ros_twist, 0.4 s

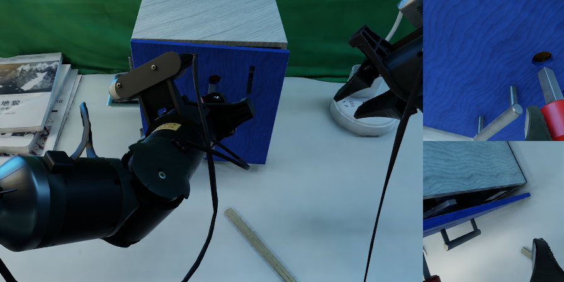R 372 -161 217, 39 37 -85, -41 -75 -52, 31. L 368 32 202, 90 -27 -36, -5 -86 51, 32. Camera 7 41 516, 69 -3 -72, -1 -100 3

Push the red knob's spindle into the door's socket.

right_twist: {linear: {x: 0.000, y: 0.000, z: 0.000}, angular: {x: 0.00, y: 0.00, z: 0.00}}
right_gripper: {position: 0.031}
left_twist: {linear: {x: 0.000, y: 0.000, z: -0.001}, angular: {x: 0.00, y: 0.00, z: 0.00}}
left_gripper: {position: 0.000}
